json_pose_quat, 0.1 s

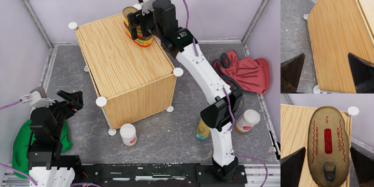R 501 27 378, 81 53 -25, 55 -83 0, 84. L 237 292 254, 98 4 -20, 15 -82 56, 84. Camera -156 1 961, 50 3 -86, 1 -100 -3
{"right": {"position": [0.501, 0.027, 0.378], "rotation": [0.177, -0.756, -0.228, -0.588], "gripper": 0.084}, "left": {"position": [0.237, 0.292, 0.254], "rotation": [0.176, 0.734, 0.246, 0.608], "gripper": 0.084}}

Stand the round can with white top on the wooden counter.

{"right": {"position": [0.499, 0.025, 0.370], "rotation": [0.174, -0.766, -0.229, -0.574]}, "left": {"rotation": [0.176, 0.734, 0.245, 0.608]}}
